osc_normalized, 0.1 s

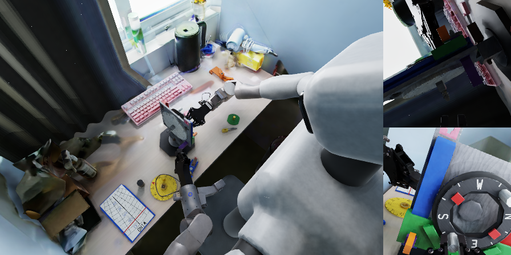R 415 -36 105, -3 100 1, 94 2 34, 12. L 338 81 126, 87 -49 -9, 14 42 -90, 11. Camera 91 256 798, 37 -36 -85, -69 -72 0

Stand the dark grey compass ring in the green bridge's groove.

[0.000, 0.000, 0.000, 0.000, 0.000, 0.000, 1.00, 0.000, 0.000, 0.000, 0.000, 0.000, 0.000, 0.68]
